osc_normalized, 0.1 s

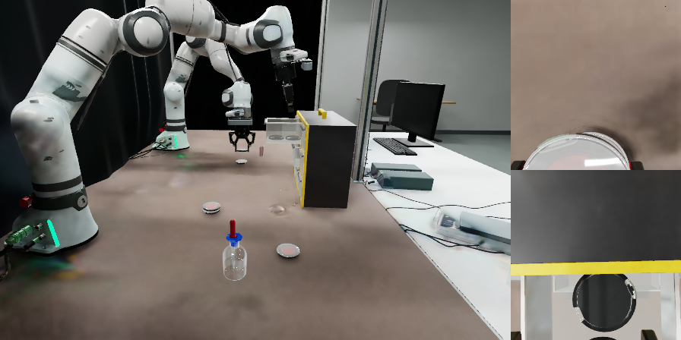R 653 -91 333, 20 8 -98, -2 -100 -9, 69. L 435 239 73, 0 -16 -99, -100 3 -1, 62. Camera 557 -1227 462, -3 95 -32, 100 4 1

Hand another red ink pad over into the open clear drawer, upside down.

[-0.068, -0.001, 0.023, 0.111, -0.003, -0.004, -0.81, -0.002, -0.058, 0.072, -0.110, 0.007, 0.001, 0.51]
